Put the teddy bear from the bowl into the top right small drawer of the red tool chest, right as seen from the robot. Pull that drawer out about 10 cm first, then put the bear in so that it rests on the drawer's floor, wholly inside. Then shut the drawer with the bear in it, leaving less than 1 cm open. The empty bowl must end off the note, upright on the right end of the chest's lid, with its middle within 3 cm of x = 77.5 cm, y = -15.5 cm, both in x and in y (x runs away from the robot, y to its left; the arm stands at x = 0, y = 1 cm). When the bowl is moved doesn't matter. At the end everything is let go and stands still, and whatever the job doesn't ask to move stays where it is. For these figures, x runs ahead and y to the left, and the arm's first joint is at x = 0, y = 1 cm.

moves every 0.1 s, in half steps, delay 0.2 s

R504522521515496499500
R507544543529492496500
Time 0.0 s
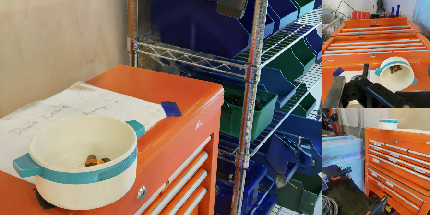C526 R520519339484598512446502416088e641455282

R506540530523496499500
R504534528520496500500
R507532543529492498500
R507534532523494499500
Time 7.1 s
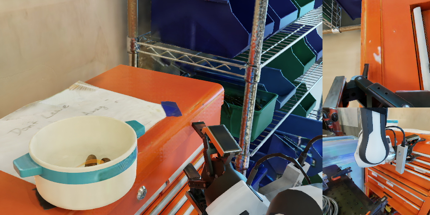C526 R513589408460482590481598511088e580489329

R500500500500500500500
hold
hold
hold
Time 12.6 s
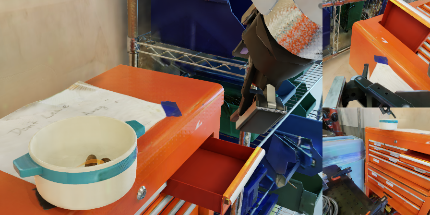C526 R526552376483570570488569428089e633455289

R439498468475500494500
R440504466472502496500
R439502470476500497500
R439500472477502495500
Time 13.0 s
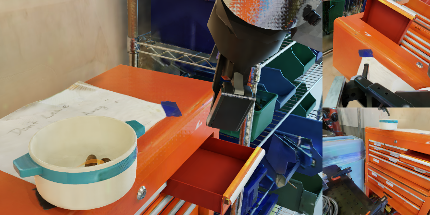C526 R516551368487582556487555417089e628455292

R437502470474502496500
R438498474476502497500
R436498474478502497500
R437500472474502496500
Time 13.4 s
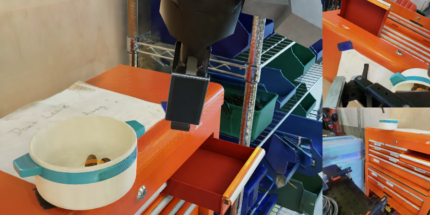C526 R506550361492591540486539409089e620456295

R438500474478502497500
R437502480478504497500
R438506482476504497500
R438504482478502497500
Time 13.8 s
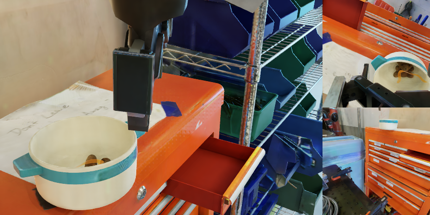C526 R496548353496597524484523404089e610459299

R450514503484502499500
R462524516488502499500
R466526523492502500500
R467522519494500501500
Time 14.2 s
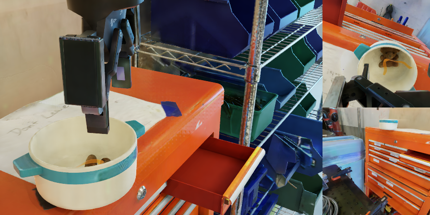C526 R488549349499600510482509402089e601463303

R473518512496500501500
R476518515496500501500
R476520517496500501500
R476520517496502501500
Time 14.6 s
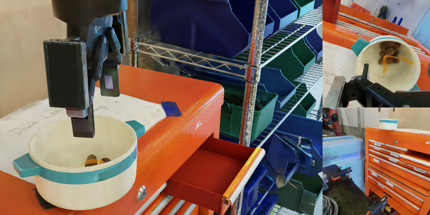C526 R484551350501600504482504402089e596466307

R476518517496502501500
R481516514
R485512513
R487510513
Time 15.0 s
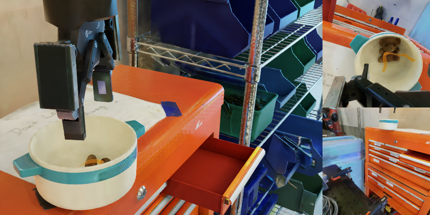C526 R482553351501600501481501402089e593468308

R489510514
R489512514
R489514514
R490510510
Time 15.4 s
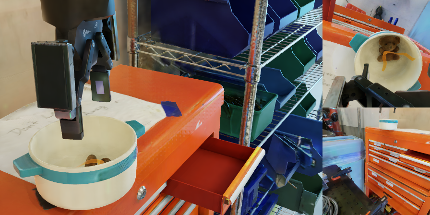C526 R482553351501600500481500402089e593469309

R495504505
hold
hold
hold
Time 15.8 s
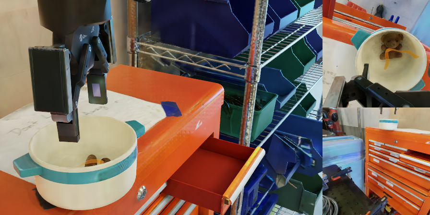C526 R480554352501600501481501402089e592470310

hold
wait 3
R500506500500500500468
R502512500500500500468
R502512500500500500471
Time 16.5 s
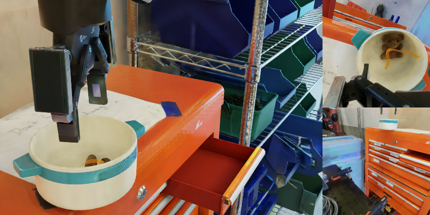C526 R480555353500600501481501402087e592470310

R502510500500500502482
R502510498500498502492
R504510499
R504510499
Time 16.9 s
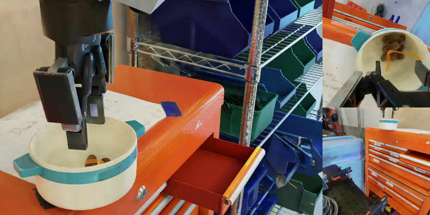C526 R480557353500600501481501402057e592470310

R502510498
R502510498
R502510498
R502510500
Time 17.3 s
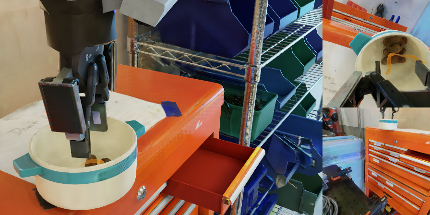C526 R481560353500600501481501402057e592470310

R502510500
R500510500
R500512500
R500510500
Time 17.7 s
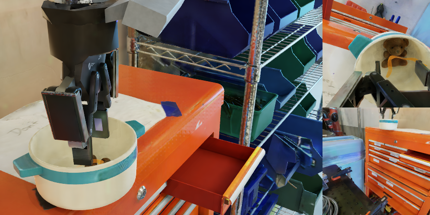C526 R481562353500600501481501402057e592470310

R500512500
R500512500
R500510500
R500510500
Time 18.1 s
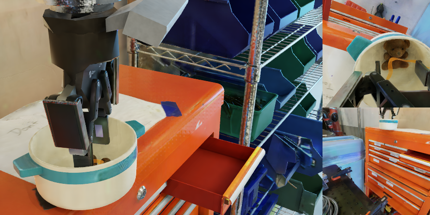C526 R481564353500600500481500402057e592470310

R502510500
R502512500
R500512500
R498510500
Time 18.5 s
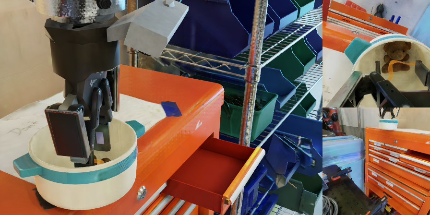C526 R482566353500600500482500402057e591470311

R500510500
R500510502
R500506500
hold
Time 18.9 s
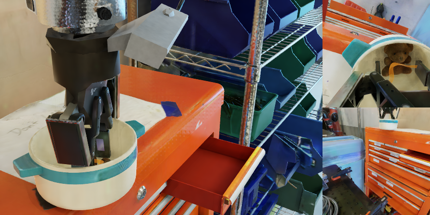C526 R482569353500600500482500402057e591471311

hold
hold
hold
R500500500500500498460
R500500500500500500460
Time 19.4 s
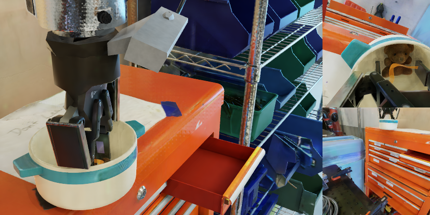C526 R481569353500600500482500402057e591471311

R500500500500500500460
R500500500500500500460
R500500500498500500460
R500500500498500500460
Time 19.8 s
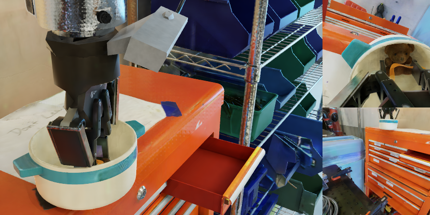C526 R481569353500600501482501402044e591471311

R500500500500500500460
hold
hold
hold
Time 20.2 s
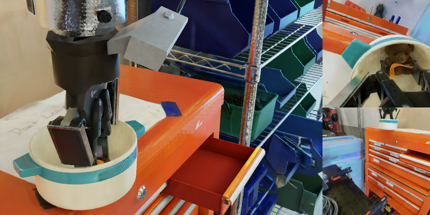C526 R481569353500600500482500402043e591471311

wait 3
R502458500
R500418500
R506390501500500502490
R506400501
R523448524500504502490
R538478543500508502490
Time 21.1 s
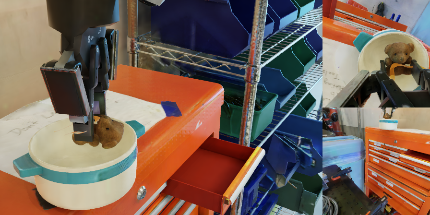C526 R482552353498600502481501402043e595468309

R546492551499508504490
R543494546499506504490
R544496542500506502490
R545504549499508504490
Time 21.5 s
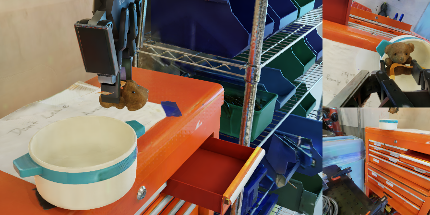C526 R488547361497600502476501403043e599465310

R526502530
R527500526500504502490
R533500534502506502490
R550500554501508504490
